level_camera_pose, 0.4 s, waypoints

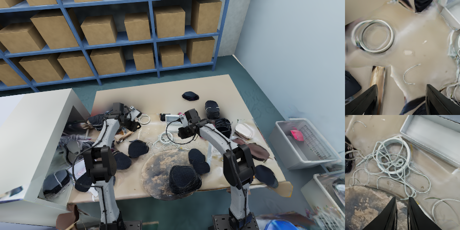R 27 769 496, -47 83 31, 84 31 45, 15. L -261 768 579, 33 82 47, 80 3 -61, 54. Camera 895, -2 76 65, 100 3 0
R507692374453583531584531545015 L435692395533582547580503439054

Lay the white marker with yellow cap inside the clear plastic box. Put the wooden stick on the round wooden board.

R504693370461590519568515572014 L427698394535583543578500437054
